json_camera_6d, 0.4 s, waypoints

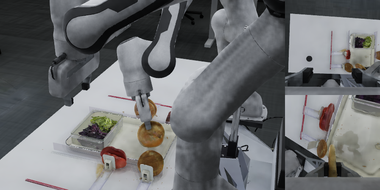R 18 99 1245, 24 96 17, -4 -17 98, 13. L -168 -5 975, 0 88 47, 33 -44 83, 78. Camera 787, 0 -89 -46
{"right": {"position": [0.018, 0.099, 1.245], "rotation": [-0.971, 0.238, 0.004, -0.037, -0.169, 0.985], "gripper": 0.013}, "left": {"position": [-0.168, -0.005, 0.975], "rotation": [-0.943, -0.153, 0.295, 0.333, -0.443, 0.832], "gripper": 0.078}}

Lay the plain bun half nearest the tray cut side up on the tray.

{"right": {"position": [0.009, 0.081, 1.280], "rotation": [-0.895, 0.277, -0.349, -0.439, -0.411, 0.799], "gripper": 0.012}, "left": {"position": [-0.168, -0.005, 0.975], "rotation": [-0.943, -0.153, 0.295, 0.333, -0.443, 0.832], "gripper": 0.078}}
